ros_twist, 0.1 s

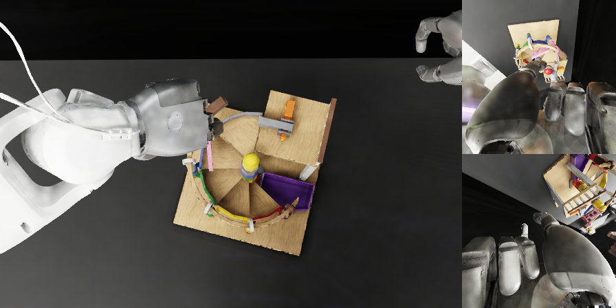R 583 -268 250, 2 26 -97, -100 6 0, 24, tips -48 -78 195, -44 -109 195, -26 -77 96, -8 -80 90, 10 -86 79. L 440 94 324, 30 -3 -95, 46 -87 17, 17, tips -45 82 191, -44 108 192, -25 79 99, -6 81 93, 14 87 84. Camera 260 33 1030, 20 0 -98, 2 -100 0

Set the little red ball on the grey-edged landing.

right_twist: {linear: {x: 0.000, y: 0.000, z: 0.000}, angular: {x: 0.00, y: 0.00, z: 0.00}}
right_gripper: {position: 0.026}
right_thumb: {thumb_x: 0.000, thumb_y: 0.000, thumb_z: 0.000}
right_index: {index_x: 0.000, index_y: 0.000, index_z: 0.000}
right_middle: {middle_x: 0.000, middle_y: 0.000, middle_z: 0.000}
right_ring: {ring_x: 0.000, ring_y: 0.000, ring_z: 0.000}
right_little: {little_x: 0.000, little_y: 0.000, little_z: 0.000}
left_twist: {linear: {x: 0.018, y: -0.130, z: -0.133}, angular: {x: -0.02, y: 0.02, z: 0.00}}
left_gripper: {position: 0.000}
left_thumb: {thumb_x: 0.000, thumb_y: 0.000, thumb_z: 0.000}
left_index: {index_x: 0.000, index_y: 0.000, index_z: 0.000}
left_middle: {middle_x: 0.000, middle_y: 0.000, middle_z: 0.000}
left_ring: {ring_x: 0.000, ring_y: 0.000, ring_z: 0.000}
left_little: {little_x: 0.000, little_y: 0.000, little_z: 0.000}
